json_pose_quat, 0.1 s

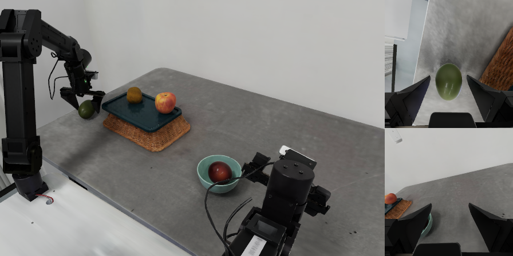R 276 -280 158, 94 16 -29, 8 -96 -27, 85. L 348 496 31, 8 3 -100, 30 -95 -1, 84. Camera -199 -345 585, 68 45 -58, 54 -84 -1
{"right": {"position": [0.276, -0.280, 0.158], "rotation": [0.135, -0.801, 0.046, -0.581], "gripper": 0.085}, "left": {"position": [0.348, 0.496, 0.031], "rotation": [0.009, -0.988, -0.150, -0.040], "gripper": 0.084}}

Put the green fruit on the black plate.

{"right": {"position": [0.278, -0.289, 0.164], "rotation": [0.120, -0.793, 0.059, -0.594], "gripper": 0.087}, "left": {"position": [0.348, 0.494, 0.030], "rotation": [0.009, -0.987, -0.154, -0.038], "gripper": 0.077}}
